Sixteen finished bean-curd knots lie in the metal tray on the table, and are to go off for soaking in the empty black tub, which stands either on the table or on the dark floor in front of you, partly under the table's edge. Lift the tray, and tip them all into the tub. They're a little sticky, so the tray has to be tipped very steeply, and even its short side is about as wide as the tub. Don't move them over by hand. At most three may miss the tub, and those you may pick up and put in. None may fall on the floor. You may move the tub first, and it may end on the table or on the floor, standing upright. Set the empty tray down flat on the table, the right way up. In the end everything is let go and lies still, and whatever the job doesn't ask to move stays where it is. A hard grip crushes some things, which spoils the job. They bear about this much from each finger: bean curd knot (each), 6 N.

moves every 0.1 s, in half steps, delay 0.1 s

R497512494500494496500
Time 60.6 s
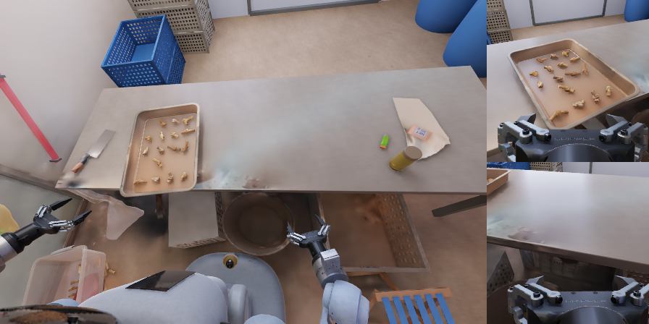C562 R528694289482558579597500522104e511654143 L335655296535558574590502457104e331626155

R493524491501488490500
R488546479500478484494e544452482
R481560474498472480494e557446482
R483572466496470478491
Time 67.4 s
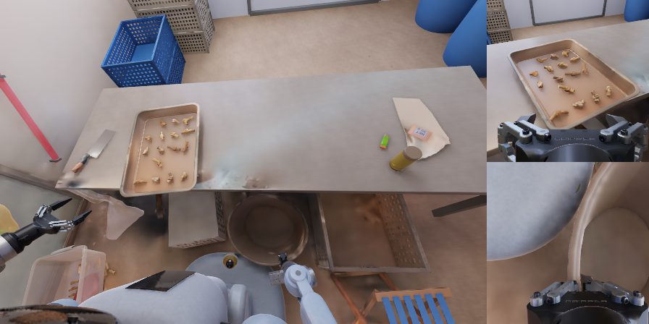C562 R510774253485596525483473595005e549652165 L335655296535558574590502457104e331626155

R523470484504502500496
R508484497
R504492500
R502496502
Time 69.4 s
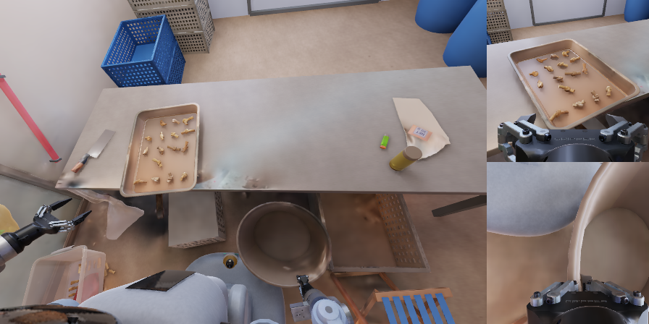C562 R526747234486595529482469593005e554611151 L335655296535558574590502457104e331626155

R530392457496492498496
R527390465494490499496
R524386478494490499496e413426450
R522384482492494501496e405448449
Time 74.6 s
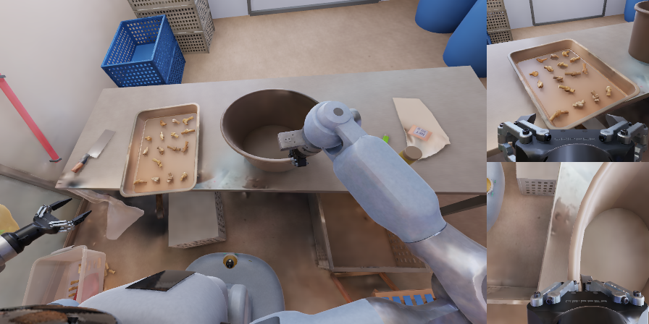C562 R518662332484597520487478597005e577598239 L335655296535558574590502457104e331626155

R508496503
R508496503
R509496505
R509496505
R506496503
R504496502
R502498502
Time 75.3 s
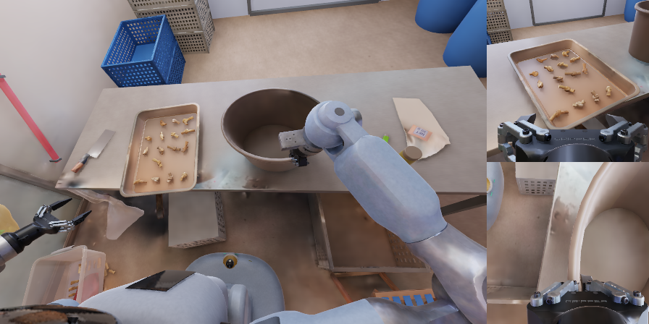C562 R519662332484597520488478597005e577598239 L335655296535558574590502457104e331626155

hold
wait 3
R500500500498500500540
R500500500498500500540
R498504496498500500533
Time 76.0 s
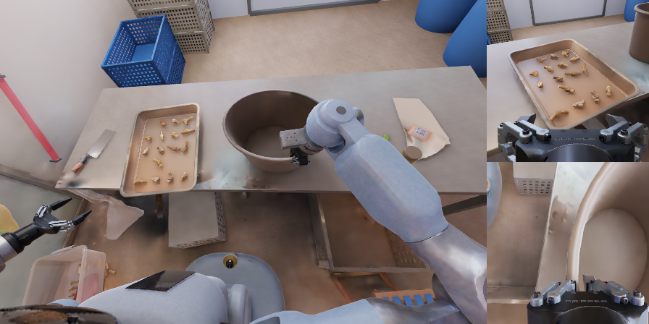C562 R520661333484596521489477597012e577598239 L335655296535558574590502457104e331626155

R497508492498500500514
R499506494
R502506496
R502504496
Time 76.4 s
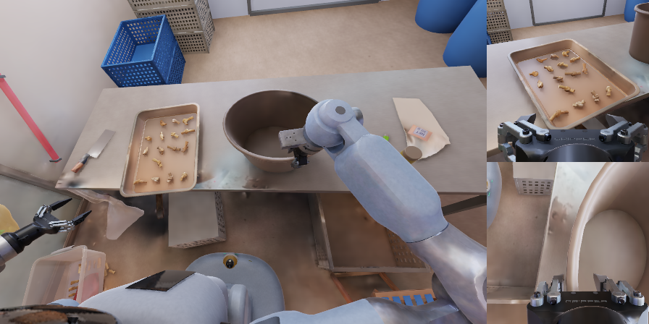C562 R519661333484596521489477597045e577598239 L335655296535558574590502457104e331626155

R502504498
R504488496
R505472493
R503436492500500502500
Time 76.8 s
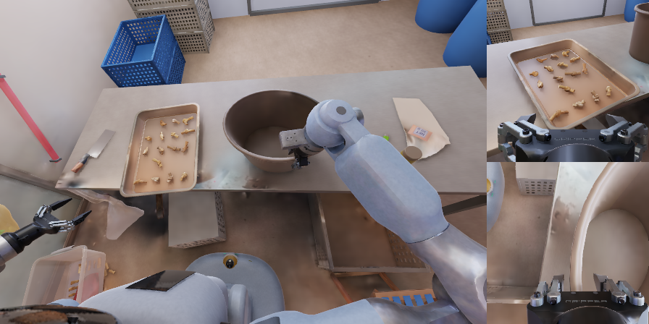C562 R520661331484597520489478597045e577597238 L335655296535558574590502457104e331626155

R501412488500500504500
R476414496499502512500e496462498
R452432501498504520500e493458507
R440460508496506518500
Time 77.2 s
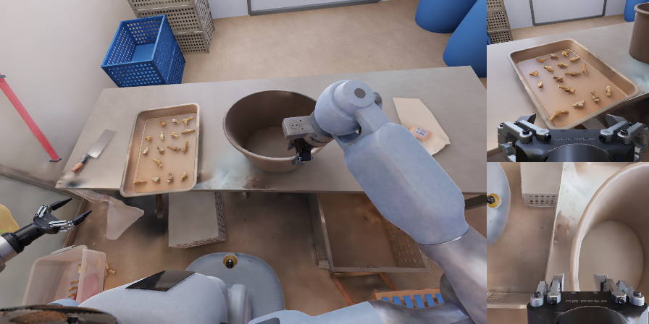C562 R517647329479596518490480597045e577594238 L335655296535558574590502457104e331626155

R435478510494506521500
R431488509492504521500
R433492511494506519500e488478519
R427494511494506519500e488474519
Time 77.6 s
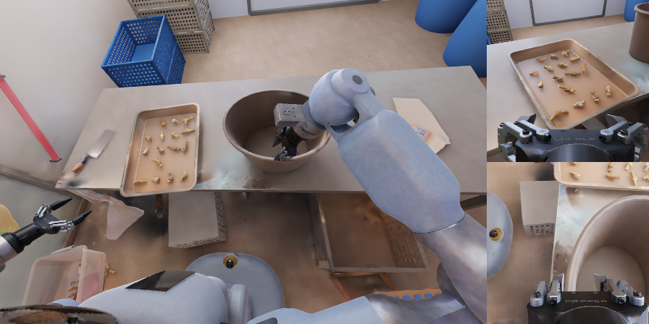C562 R502642330463592514498484599045e575590242 L335655296535558574590502457104e331626155

R433498509494506517500
R433500511494508517491
R429504511494508519491
R427504511494508519494e488488523
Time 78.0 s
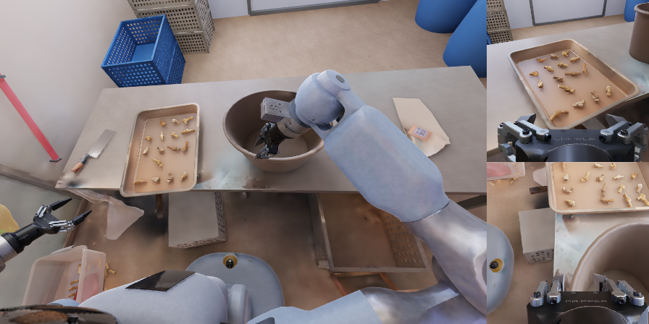C562 R487641332451587512505489599041e572588247 L335655296535558574590502457104e331626155

R429506511494508517500e486484523
R431506511493508515500
R431508511493508515500
R429510511493510515500
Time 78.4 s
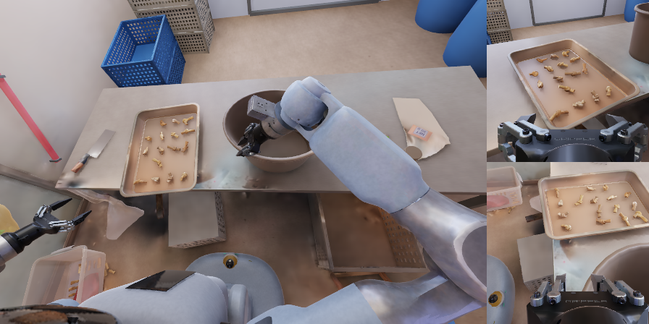C562 R473642334441580511513496599037e570587252 L335655296535558574590502457104e331626155

R427510511493512515500e483492528
R429512511491512515500e481486528
R433514513491512513500
R431514515493514513500
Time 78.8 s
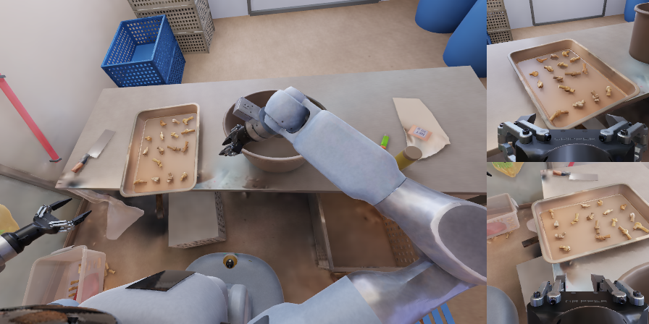C562 R460644337434574513522503598037e567587256 L335655296535558574590502457104e331626155

R429516513491514513500
R429518515491516511500e471482535
R431520519491518511500e467474535
R438522520491518509500
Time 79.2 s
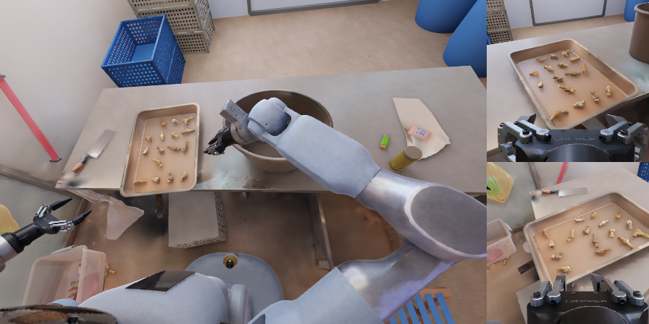C562 R444647341428567517535513593037e562587264 L335655296535558574590502457104e331626155

R440524524489522507500
R438528526487526507500e462490540
R443530530485528508500e458482540
R453536535486530503500
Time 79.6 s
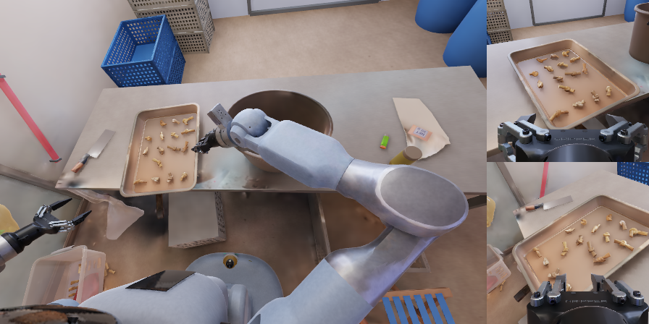C562 R431653347427564525550525583037e555587272 L335655296535558574590502457104e331626155

R464538540486534499500
R465540536482532500500
R471538537484532498500e447486537
R480540542483534496500e443482538
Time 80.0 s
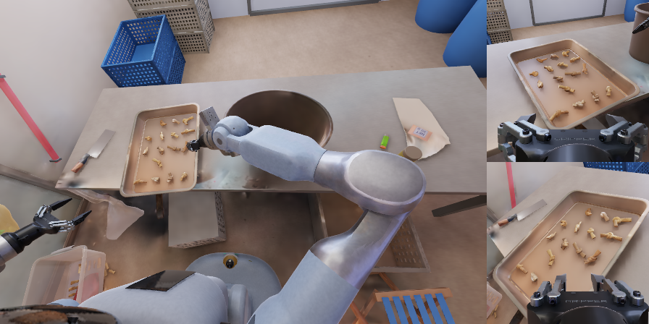C562 R425660354433567533566534567037e548587279 L335655296535558574590502457104e331626155

R486544542483532494500
R488546545483534494500
R490554543483532492500
R486552544485530491500
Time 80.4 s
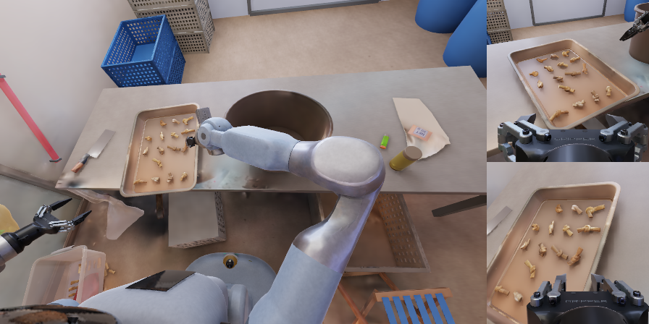C562 R422670362445574539582538542037e536586287 L335655296535558574590502457104e331626155

R488554545485530493500
R486550540487524493500
R493532527493514495500e472546519
R490524521496510498500e485554513
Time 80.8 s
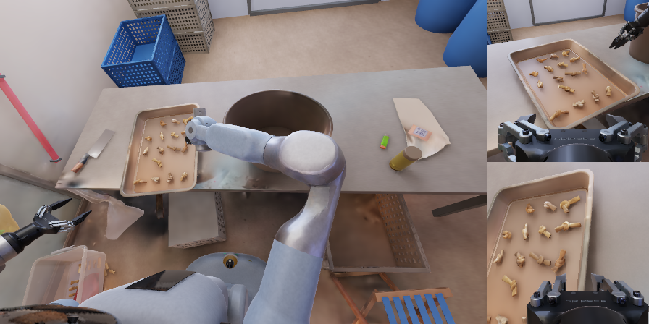C562 R420681370458582540591537520037e524590294 L335655296535558574590502457104e331626155

R488528517494508501500
R487526515496506498500
R489518513498506498500e485540508
R491514511498506498500e490548505
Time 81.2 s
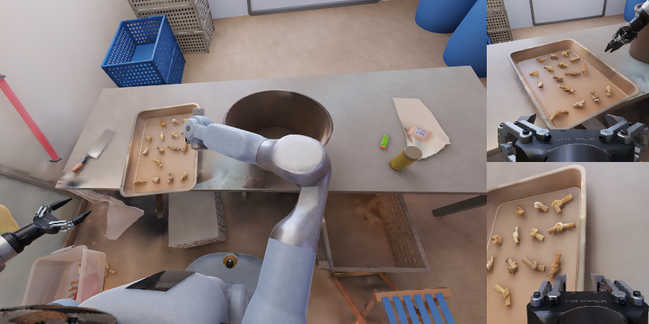C562 R419687374462584540593535513037e520599296 L335655296535558574590502457104e331626155

R488514505
R488510505498502500500
R492508505
R492508505500502500500e492528501
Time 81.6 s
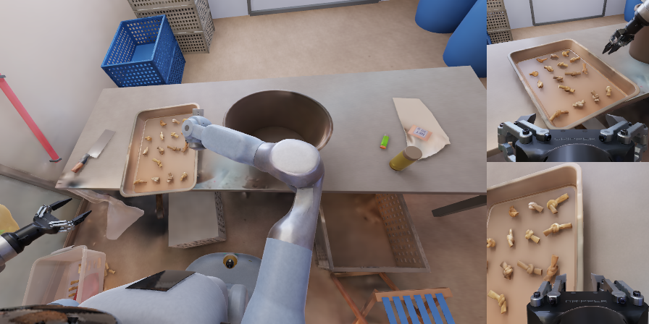C562 R418690375464585539593535510037e518605297 L335655296535558574590502457104e331626155

R492508505498504500500e492532501
R492508501
R492500503
R494498501
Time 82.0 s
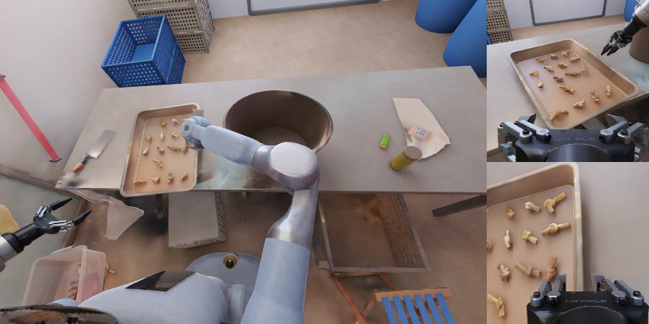C562 R417692376465585539593535507037e517609297 L335655296535558574590502457104e331626155

R494498499
R494498499
R494498499
R496498498
hold
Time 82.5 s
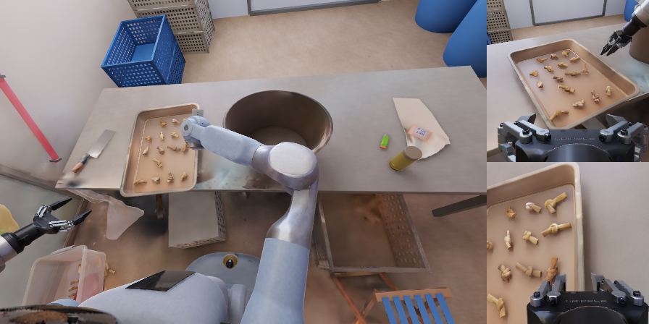C562 R417692376465585539593535508037e516609297 L335655296535558574590502457104e331626155

hold
L498500504e494496505
L492498519500498496500e479488514
L482498542499498490500e459476532
L472502561497496486500e443466552
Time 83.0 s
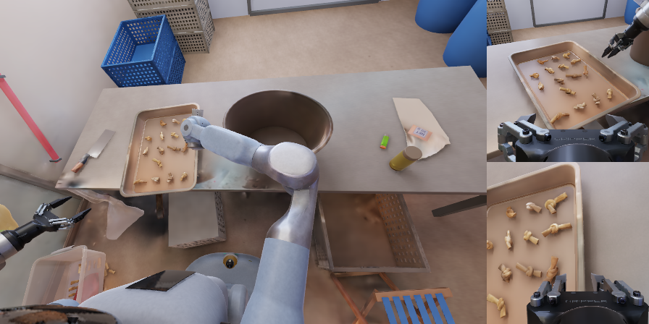C562 R417692376465585539593535508037e516609297 L334655298535557574590501457104e330626156

L464508580494492484500e432456567
L461516594492490483500e428450585
L460526608488486481500e428448603
L457540619486484481500e431450619
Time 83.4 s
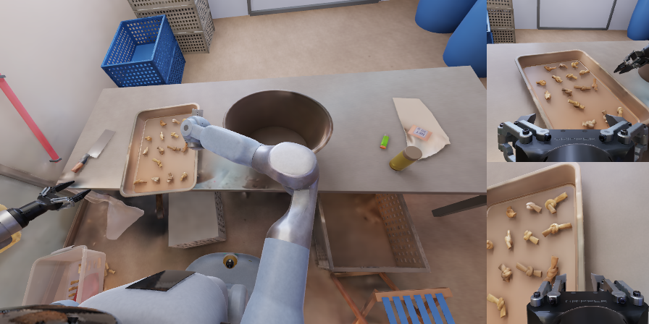C562 R417692376465585539593535508037e516609297 L329655314538554575591489461104e317617170

L462556624482482484500e441454632
L464572626478478484500e451460641
L474584623477478486500e466468646
L481594614477478488500e480478647
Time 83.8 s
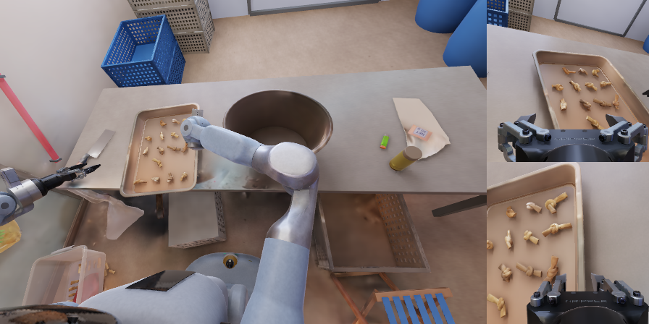C562 R417692376465585539593535508037e516609297 L322666344536558573593470478104e304607200

L490598603477478492500e493488637
L494598587477478494500e504496626
L503588572480482496500e511502611
L503574556482486498500e515502591
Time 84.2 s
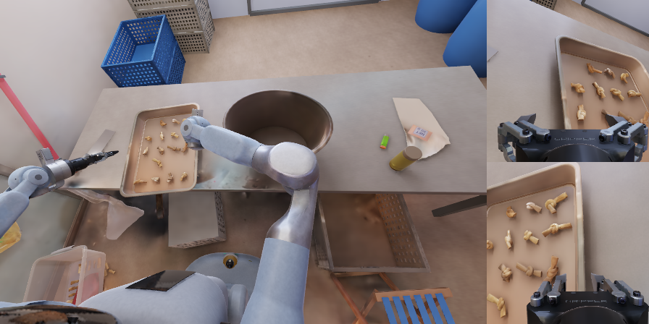C562 R417692376465585539593535508037e516609297 L322684365529567568592462498104e302605227

L502552542488488499500e515504567
L498534522492492501500e510504537
L497518506e503502514
L498506500
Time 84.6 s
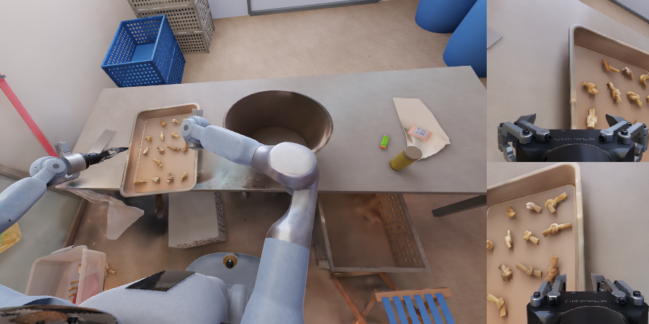C562 R417692376465585539593535508037e516609297 L323693372525572564592461507104e304605239

hold
hold
hold
R498510502 L505508506500500500460
R496520504 L511516511500502500460
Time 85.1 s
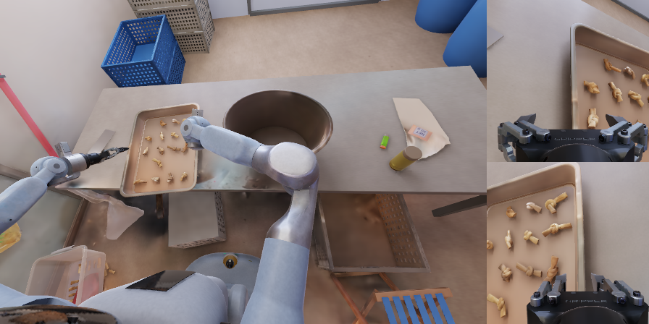C562 R417692376465585539593535508037e516609297 L323694372525572564592461508099e305605240

R494528503 L515522515500502500460
R494528503 L513524513500500500462
R494528505 L513524513500500500474
R497526506 L513524513498500500486
